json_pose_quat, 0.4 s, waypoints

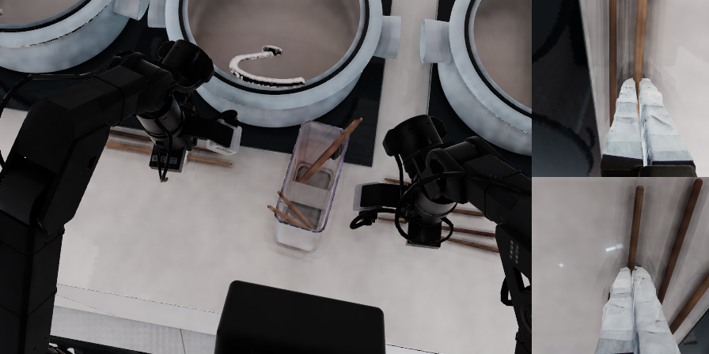R 317 -172 13, 1 -8 -100, 100 5 1, 4. L 358 211 13, 1 -8 -100, -100 -3 -1, 5. Camera 58 16 884, 31 6 -95, 19 -98 0
{"right": {"position": [0.317, -0.172, 0.013], "rotation": [0.031, 0.690, 0.723, -0.024], "gripper": 0.004}, "left": {"position": [0.358, 0.211, 0.013], "rotation": [0.027, 0.717, -0.696, 0.033], "gripper": 0.005}}

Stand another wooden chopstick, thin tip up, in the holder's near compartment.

{"right": {"position": [0.316, -0.172, 0.030], "rotation": [0.026, 0.690, 0.723, -0.026], "gripper": 0.000}, "left": {"position": [0.357, 0.210, 0.031], "rotation": [0.050, 0.716, -0.695, 0.047], "gripper": 0.000}}
